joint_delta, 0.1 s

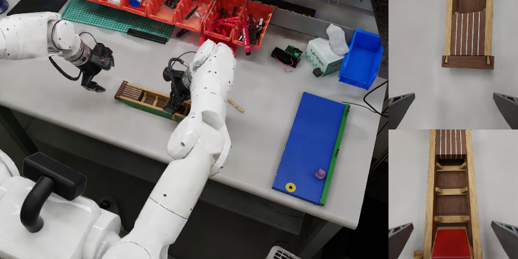R joints 22 -87 -57 -46 88 2 68, 539 37 65, -7 50 -87, 99 15 0, 83. L joints -61 -66 90 -97 -80 0 -34, 505 264 86, 33 -17 -93, -94 -17 -30, 81. Camera -101 -397 1181, 45 24 -86, 48 -88 0

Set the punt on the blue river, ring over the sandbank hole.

R492495500500499500491501 L500500500500500500500499
